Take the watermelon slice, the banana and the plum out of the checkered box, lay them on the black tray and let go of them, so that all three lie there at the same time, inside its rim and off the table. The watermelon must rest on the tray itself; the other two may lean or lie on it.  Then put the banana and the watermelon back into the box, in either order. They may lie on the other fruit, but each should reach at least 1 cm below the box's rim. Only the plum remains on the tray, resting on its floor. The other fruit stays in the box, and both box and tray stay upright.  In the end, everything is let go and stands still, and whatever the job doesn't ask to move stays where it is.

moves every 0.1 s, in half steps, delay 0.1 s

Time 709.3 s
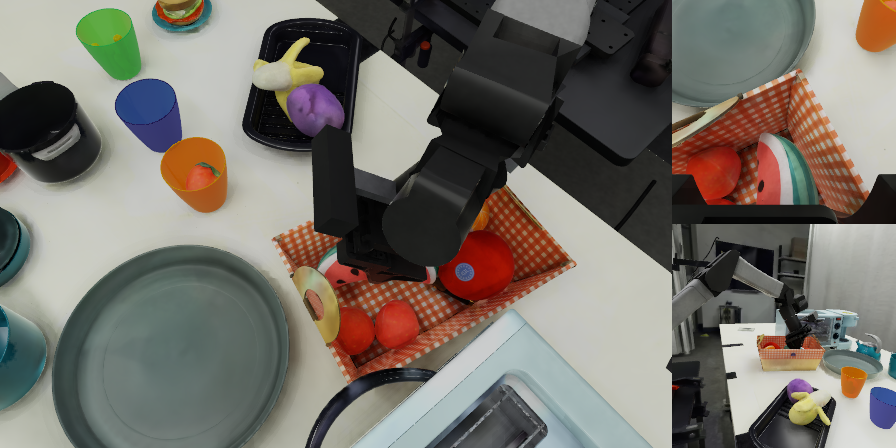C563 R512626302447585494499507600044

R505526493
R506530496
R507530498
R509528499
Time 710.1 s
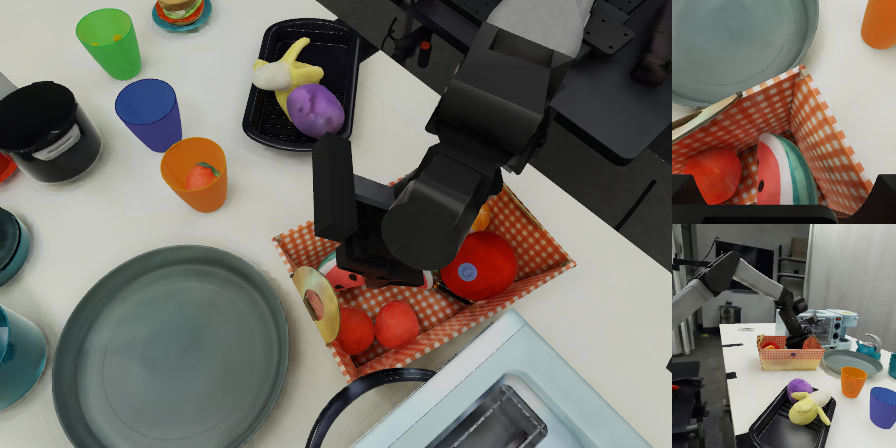C563 R512628302447584492499509600044

R507518498
R507516498
R507510498
R501502496
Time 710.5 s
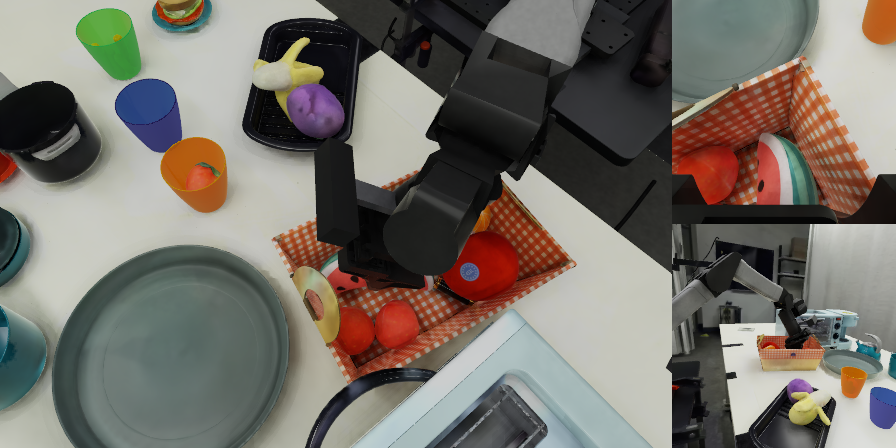C563 R513631302447585493499507600044

R499496496
R497496497
R497496497
R496496499
R498496499
R498496499
hold
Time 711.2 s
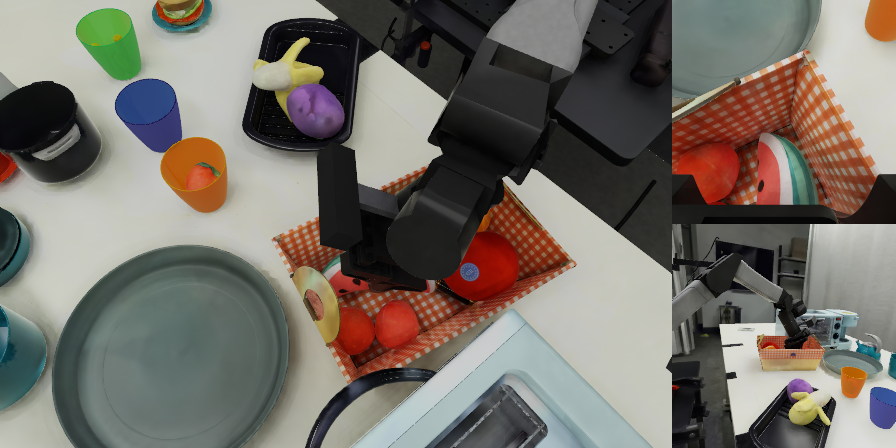C563 R513631302447584493499508600044

hold
hold
hold
R498496499
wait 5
R498496499500500500517
R498496499500500500517
R498498499500500500514
hold
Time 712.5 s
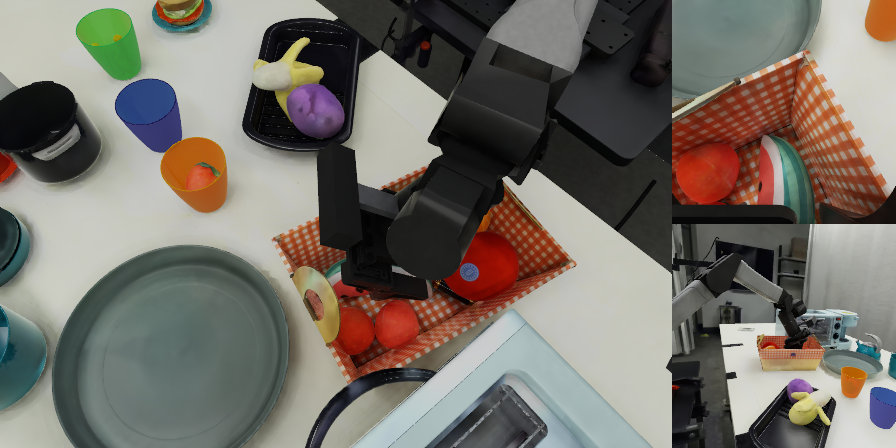C563 R513631302447584493499508600063

hold
hold
hold
R506450500501496498500
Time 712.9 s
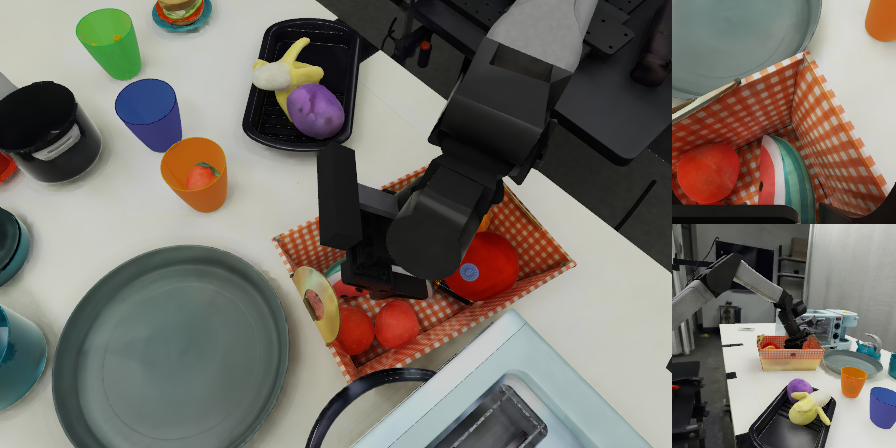C563 R513630301447584493499508600062

R512406502504492495500
R516370510506490494500
R521356518509486493500
R517398555512478489500
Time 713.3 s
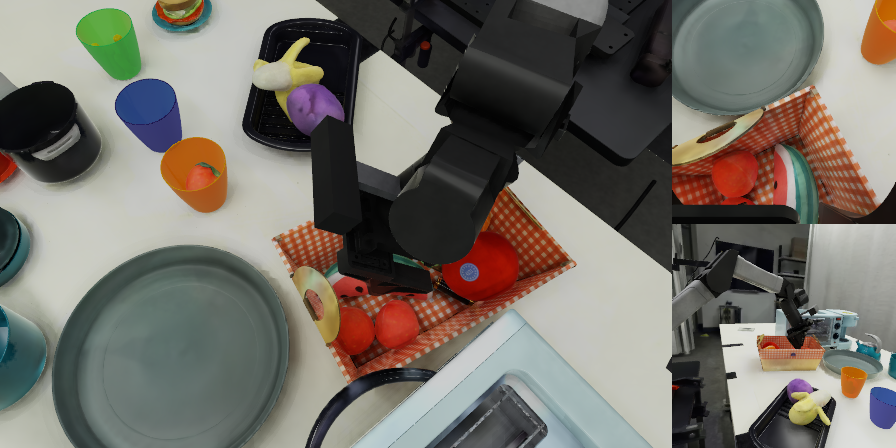C563 R510614298445583490497511599062

R513444589515472486500
R510476611516466484500
R490480613511468487500
R474470593498466495500
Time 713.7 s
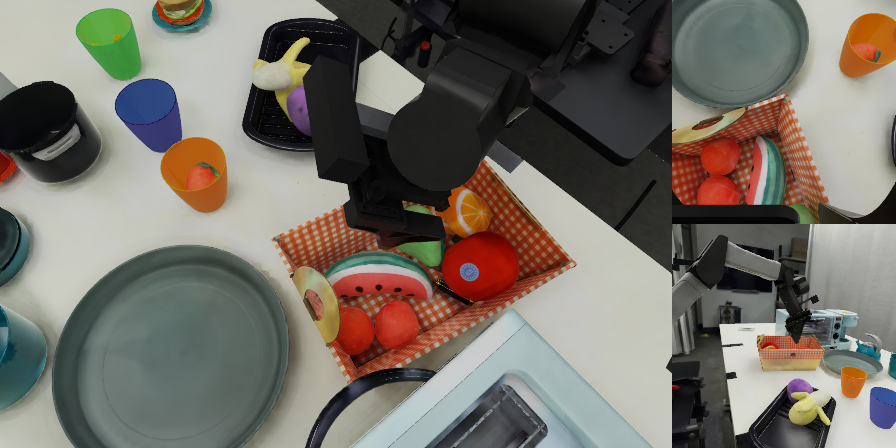C563 R512609311451587493488502599062

R470464574490464499500
R484464541489468502500
R482470538489468502500
R482478545489468502500
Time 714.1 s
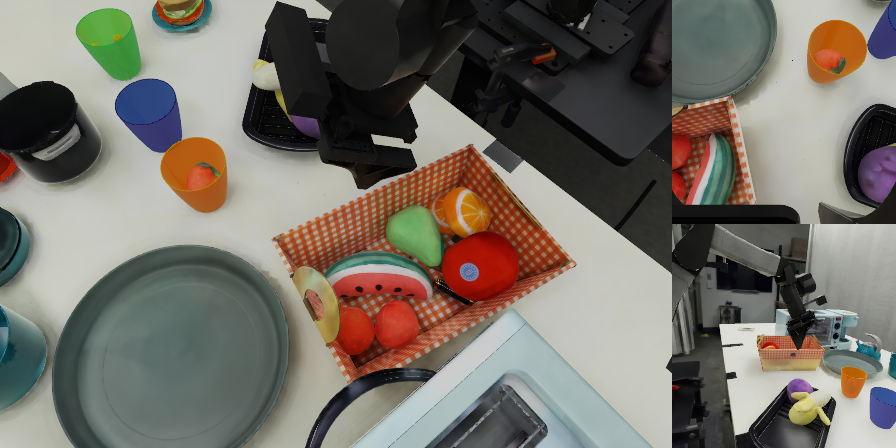C563 R506608326454588490479500598062

R484486564490466499500
R484482554492474499500
R479478554490474503500
R482480553489470502500
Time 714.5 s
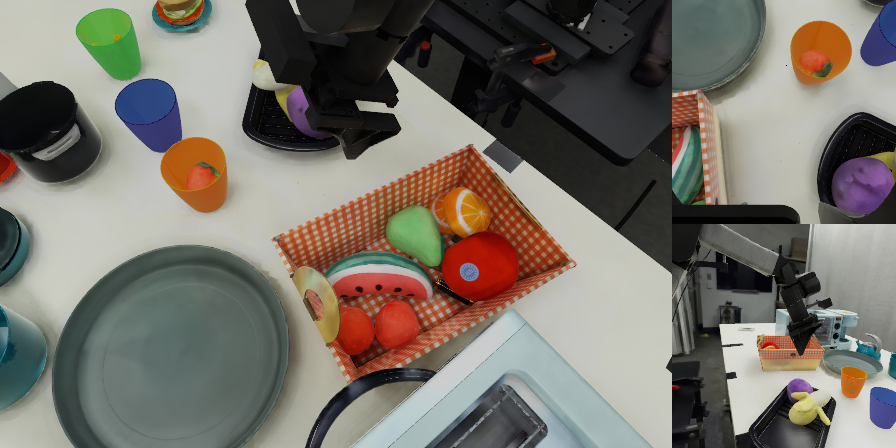C563 R503609336457589485470501595062

R486486565491466501500
R489484551491472501500
R484486554490472503500
R485488554490468503500
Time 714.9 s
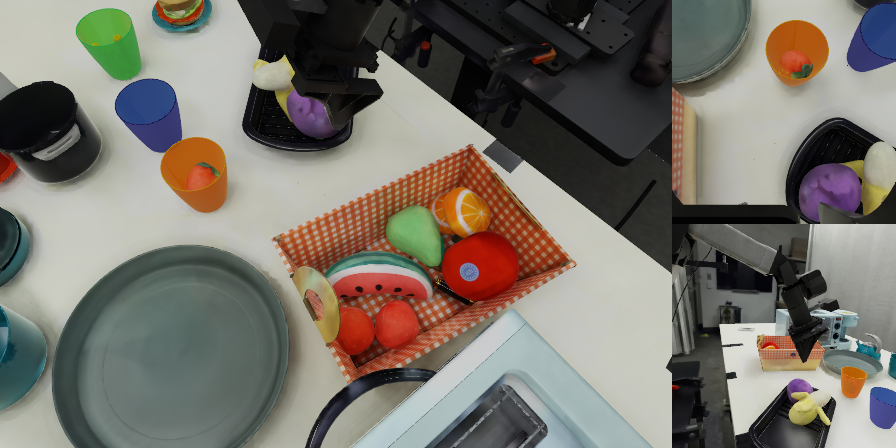C563 R499610347459589481461502592062

R486490565490466503500
R489488551492472504500
R485486554492472504500
R485488554492468504500
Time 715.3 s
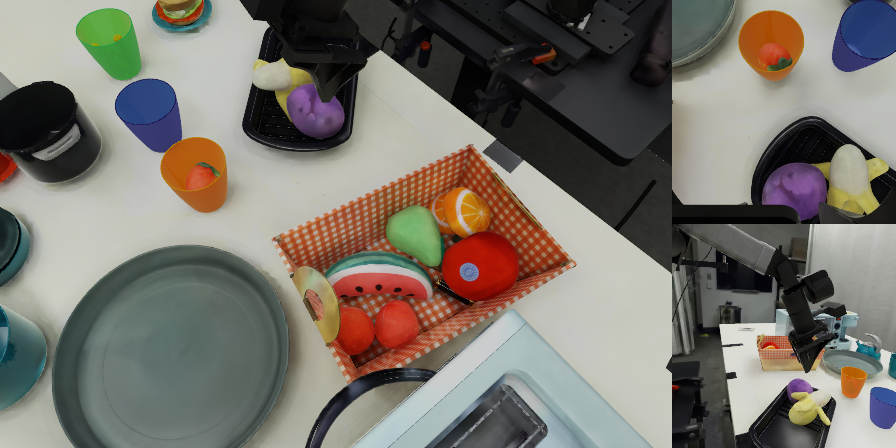C563 R494611360463590477452503588062

R488490559492466504500
R492492554492472504500
R496492547493474502500
R499492534493474502500
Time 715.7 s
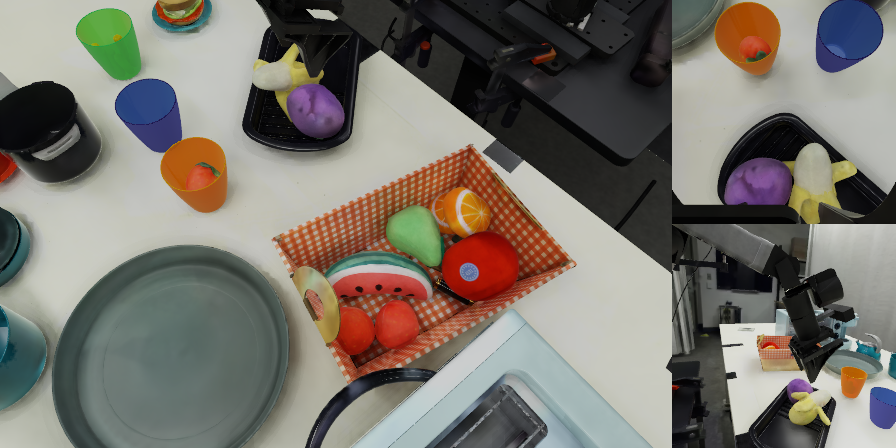C563 R490612369465590473445504584062

R501492528493476502500
R503492527494478500500
R505494523494482500500
R509496518494484498500
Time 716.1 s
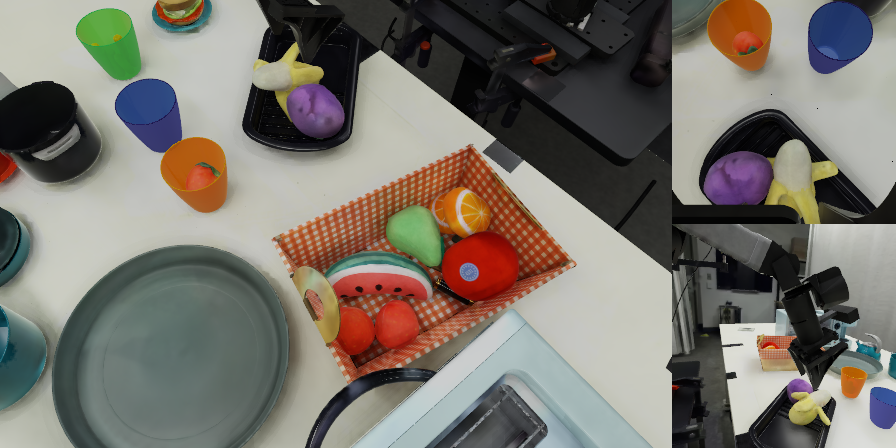C563 R488612374466589470439503579062

R510496514494484498500
R511498512495486496500
R510498514495488496500
R510500514496488494500
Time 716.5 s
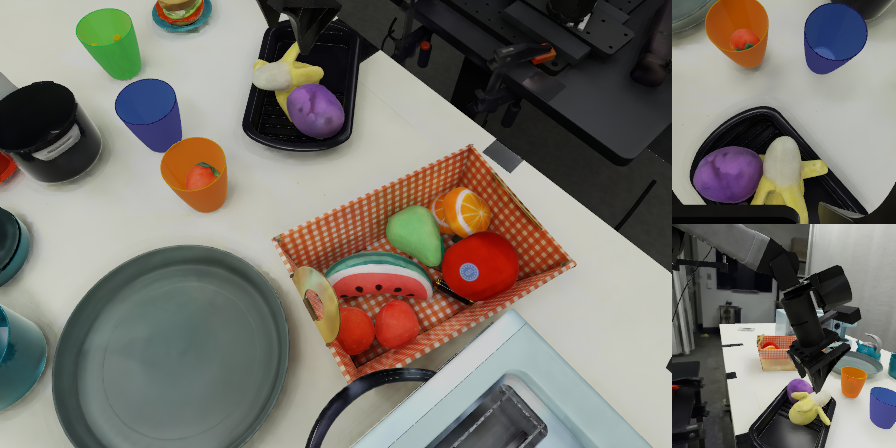C563 R487612377466588468436503576062

R509498510495490496500
R511498504495492496500
R511500498495492496500
R514502496496492494500
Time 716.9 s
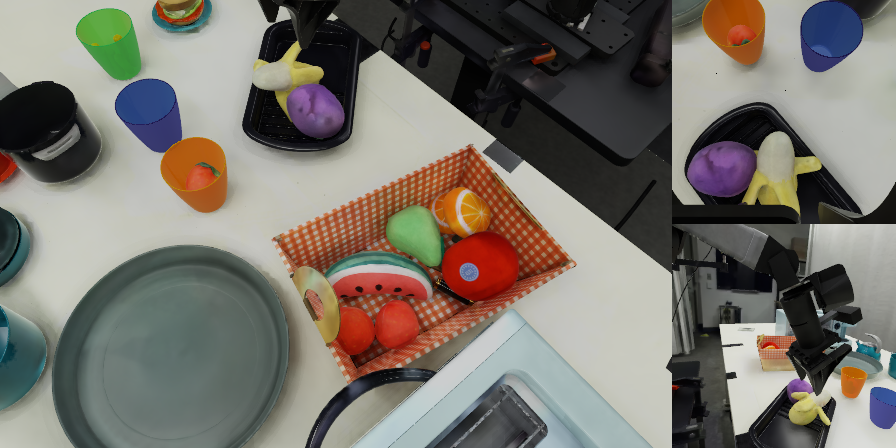C563 R487611379466588467434503575062

R514500496496494494500
R514500496496494494500
R510500497497496497500
R507500498
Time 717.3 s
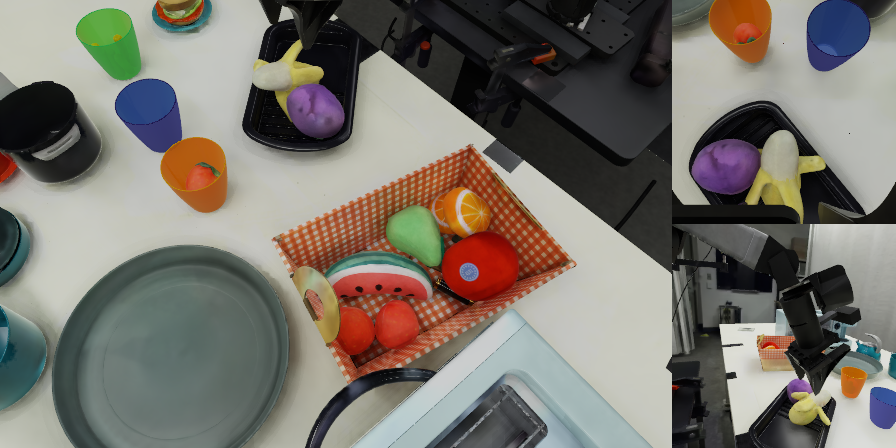C563 R488612379469589465432505574062

hold
hold
hold
hold
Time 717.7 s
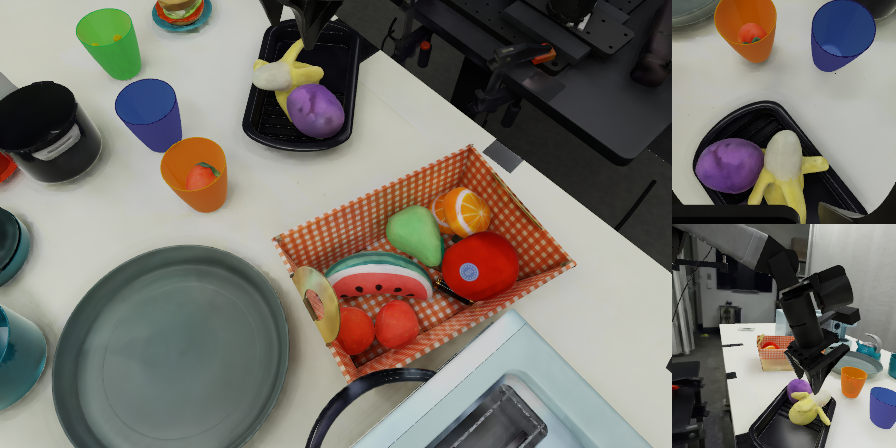C563 R488612379469588465432506573062

R484516484
R469528468
R466532465
R463540462
R465538460501500503500
R460530463
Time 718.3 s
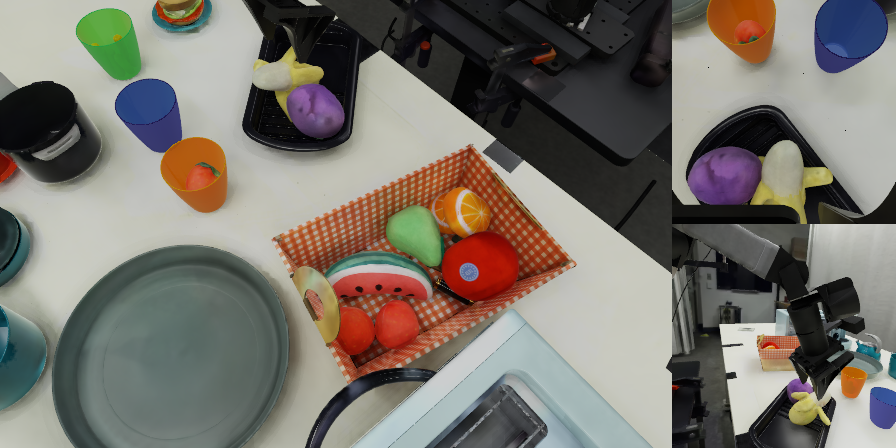C563 R485617376473589465431508572062

R459522467501502509500
R464522475501502509500
R469522479501504509500
R472524482502504507500
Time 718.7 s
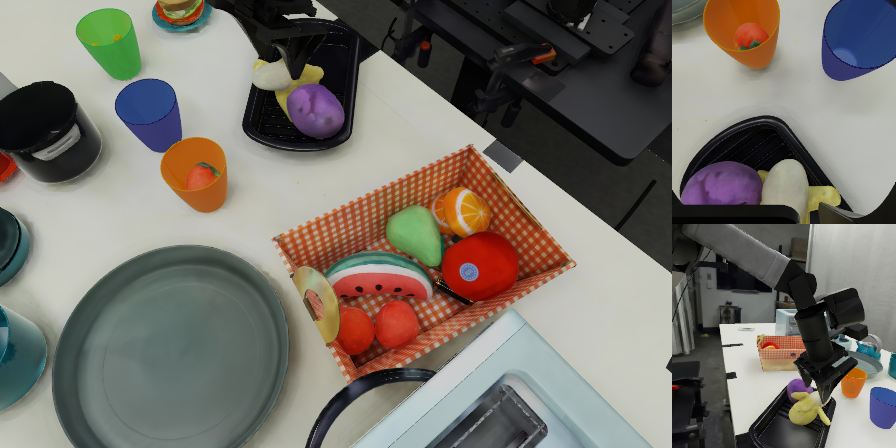C563 R483620373473589464431508572062

R474524483502504507500
R476526483502504507500
R478528484502504507500
R480526485502504507500
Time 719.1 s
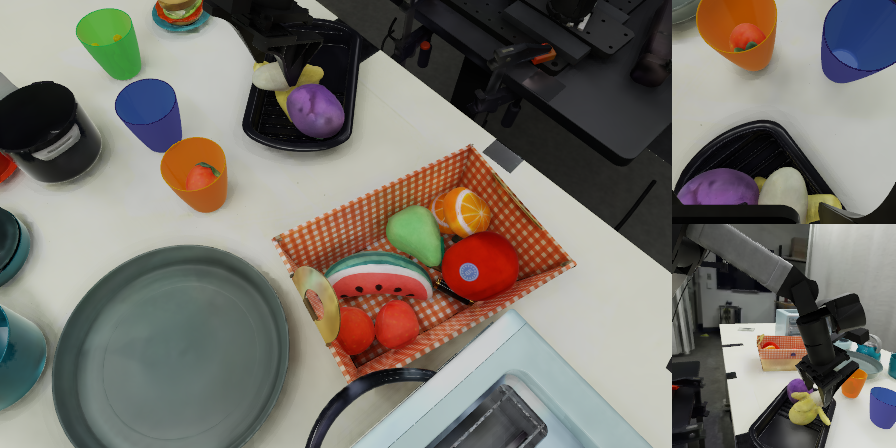C563 R482622372472589464431508572062

R484524486502502505500
R489524488
R491522489
R491522489
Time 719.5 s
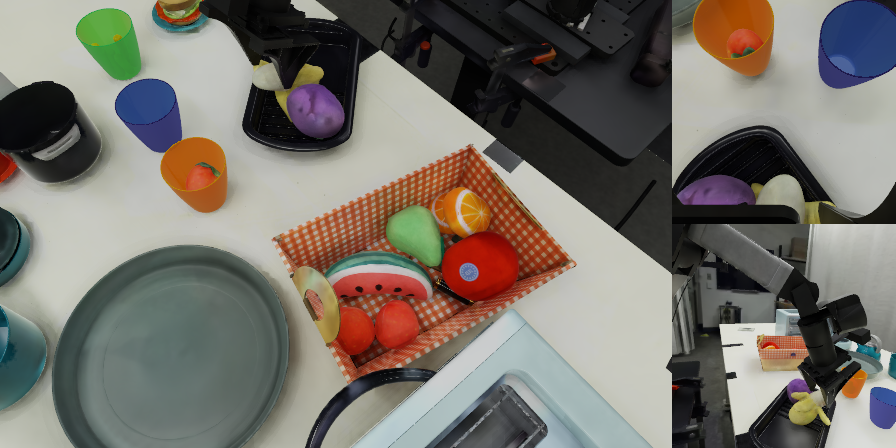C563 R480623372471588463431507572062

R491522489
R494518492
R494510498
R497504503
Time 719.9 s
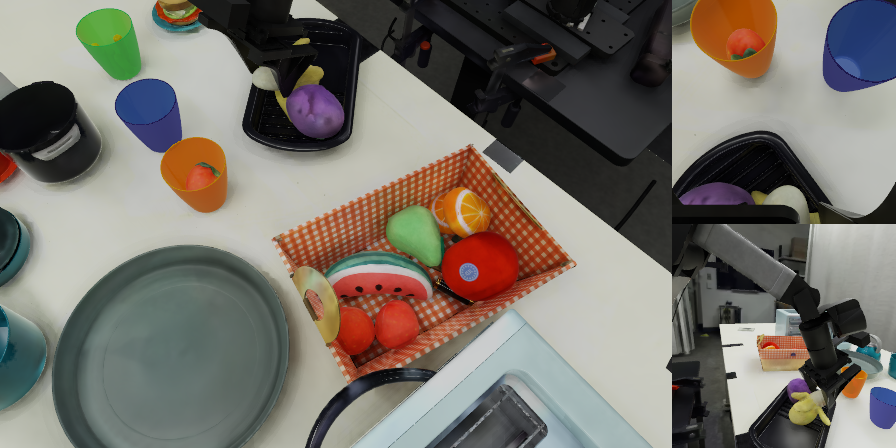C563 R480625370470588464431506572062

R499502504
R501504504
R503504503
R503504503
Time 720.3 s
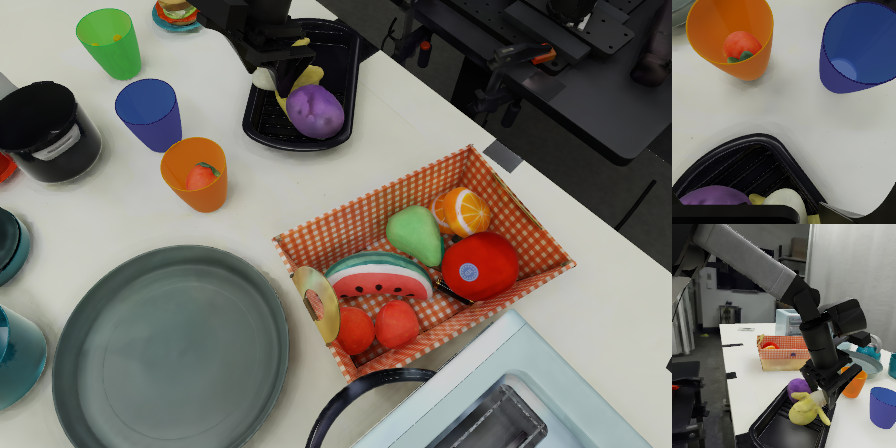C563 R479625370469588465431505572062

R504502501
R504502501
R504502501
R503502503
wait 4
R502500501500500500460
R502500501500500500460
R500500500500500500474
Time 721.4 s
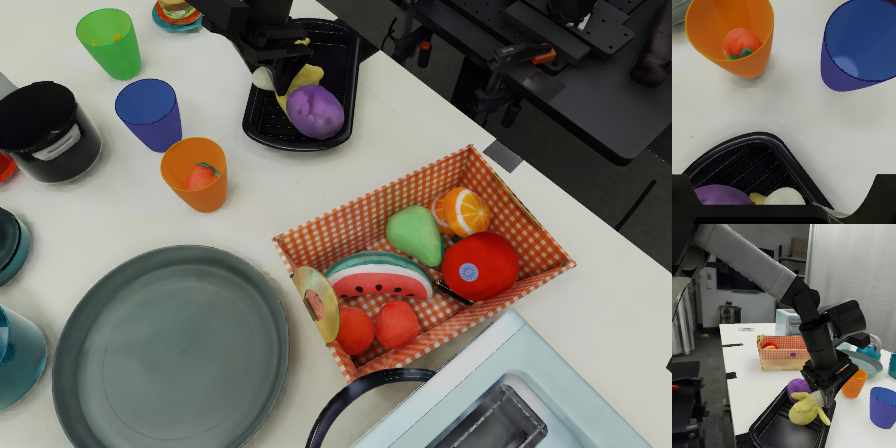C563 R480625370470588465431505572040

R500498500500500500492
R500498500500500500492
R500498500500500500492
R490476503
R482454504
R478414501
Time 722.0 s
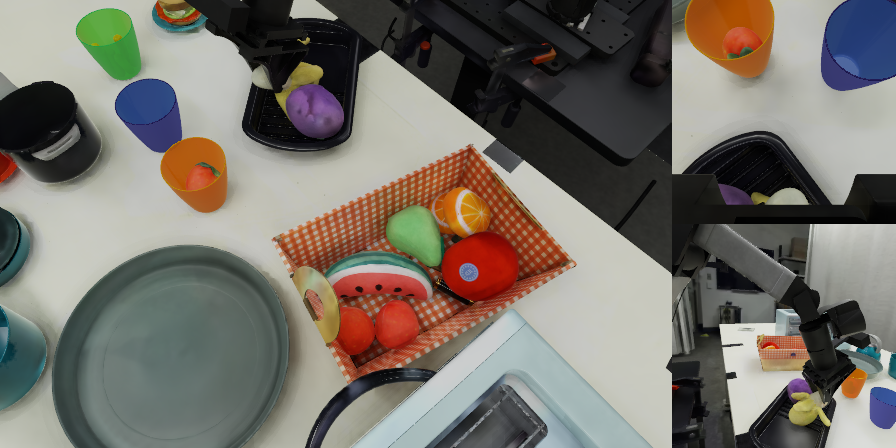C563 R480625370470589465431506572031

R478378501
R496362488
R519366477504502495490
R544378454506502489490
